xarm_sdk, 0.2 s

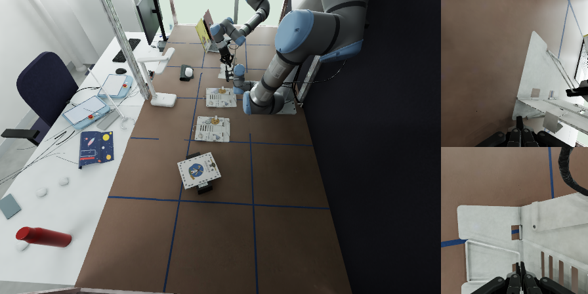R 347 -349 62, -40 5 -92, -91 12 40, 4. L 285 -251 16, -1 -70 -71, 16 -70 69, 0. Camera 375 1096 1008, 2 -55 -84, -100 -3 0
right.set_servo_cartesian([346.5, -349.2, 62.3, 156.3, -0.2, -97.7])
right.set_gripper_position(40)
left.set_servo_cartesian([284.9, -250.6, 16.0, 135.7, 6.9, 6.4])
left.set_gripper_position(1)

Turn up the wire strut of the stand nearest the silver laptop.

right.set_servo_cartesian([359.4, -350.8, 85.1, 156.8, -0.3, -97.8])
right.set_gripper_position(315)
left.set_servo_cartesian([285.4, -247.7, 12.1, 136.3, 6.9, 6.5])
left.set_gripper_position(0)
